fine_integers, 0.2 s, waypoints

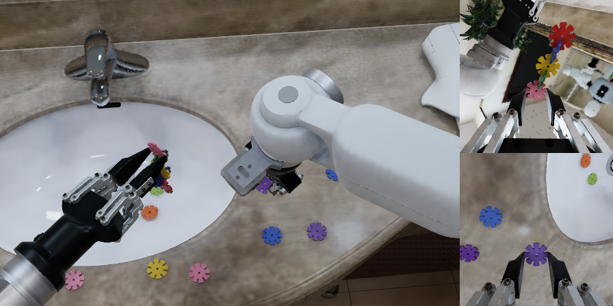R 572 -130 70, 26 3 -97, 77 60 22, 31. L 503 28 277, 72 -70 0, 65 66 -39, 31. Camera 82 -33 963, 52 -4 -85, -8 -100 0
57165,-12959,6974,12988,26091,2082,3113,50260,2821,27720,3065,16132,-9122,3108

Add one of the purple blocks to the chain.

56299,-12851,10406,11060,25564,3278,1780,50273,2849,27702,3053,16136,-9107,1750
